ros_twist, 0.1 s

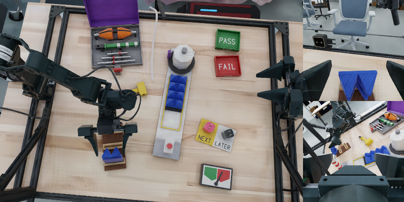R 1 -265 279, 0 94 -33, 87 -17 -47, 79. L -207 162 109, -93 -13 -33, -14 99 2, 79. Camera -258 27 964, 26 2 -97, 8 -100 0

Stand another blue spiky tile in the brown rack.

right_twist: {linear: {x: 0.000, y: 0.000, z: 0.000}, angular: {x: 0.00, y: 0.00, z: 0.00}}
right_gripper: {position: 0.080}
left_twist: {linear: {x: -0.005, y: -0.011, z: -0.013}, angular: {x: 0.00, y: 0.00, z: 0.00}}
left_gripper: {position: 0.080}
